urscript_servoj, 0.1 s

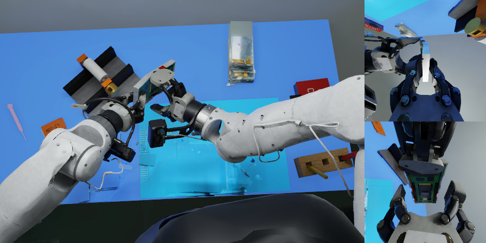R joints -159 79 118 -101 -30 52 -9, 494 45 190, 68 71 -20, 47 -20 86, 103. L joints 37 -38 -28 -114 -161 -18 34, 475 81 200, 58 -55 -61, 59 79 -15, 13. Camera 191 26 1005, 25 -5 -97, -19 -98 0
servoj([-2.7673, 1.3814, 2.0679, -1.7586, -0.5157, 0.9087, -0.1537]) # right
rq_move(36) # right
servoj([0.6397, -0.6702, -0.4865, -1.9882, -2.8134, -0.3057, 0.5952]) # left
rq_move(227) # left

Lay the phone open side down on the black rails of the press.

servoj([-2.7048, 1.3200, 2.0072, -1.8948, -0.5468, 0.9669, -0.1585]) # right
rq_move(34) # right
servoj([0.6552, -0.6383, -0.4868, -1.9657, -2.7917, -0.2096, 0.5233]) # left
rq_move(255) # left
